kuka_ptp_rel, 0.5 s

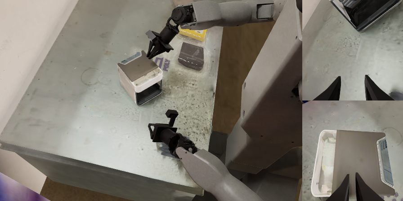R joints -3 -48 15 121 -23 -54 28, 520 -191 224, 52 49 -70, 75 -66 9, 9. L joints -14 33 -25 -117 -24 18 24, 448 68 86, 66 -56 -50, -74 -37 -56, 33. Camera 352 528 1058, 12 -51 -85, -98 -22 0

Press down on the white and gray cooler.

R: PTP_REL {A1 -12.80, A2 2.68, A3 10.77, A4 -8.37, A5 5.00, A6 4.26, A7 9.30}
R: GRIP(9.9)
L: PTP_REL {A1 9.16, A2 1.66, A3 -8.29, A4 2.58, A5 -6.99, A6 -2.43, A7 7.61}
L: GRIP(32.3)
